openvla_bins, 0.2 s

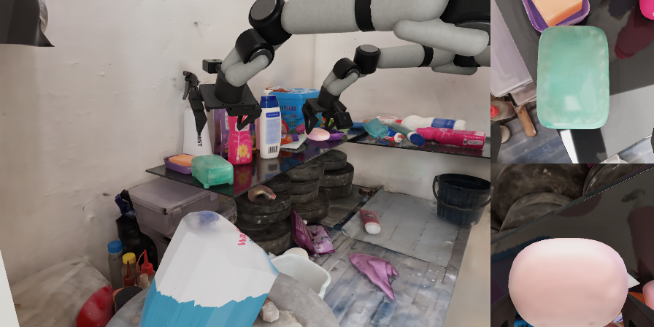R 216 -101 1035, -15 76 64, -93 12 -35, 63. L -54 -78 735, -24 63 74, 91 -13 40, 88. Camera 574, 0 -95 -31

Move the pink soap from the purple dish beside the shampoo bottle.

118 132 119 128 128 128 161 128 128 128 128 128 128 255
